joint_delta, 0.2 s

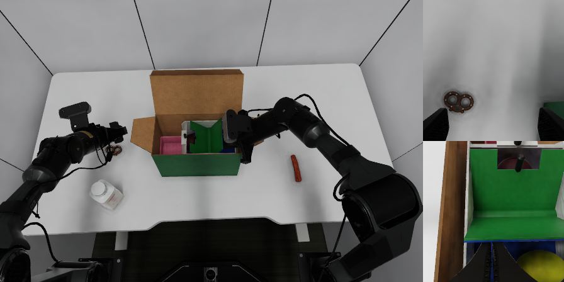R joints 21 105 -72 43 54 -92, 323 -48 168, 3 61 -79, 100 -1 3, 0. L joints -3 81 -48 -5 24 -12, 360 284 167, 57 -7 -82, 17 -97 20, 73. Camera 1 -1 880, 42 -1 -91, -1 -100 0

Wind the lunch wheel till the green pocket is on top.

R506494502499498505500 L511540509504458547502
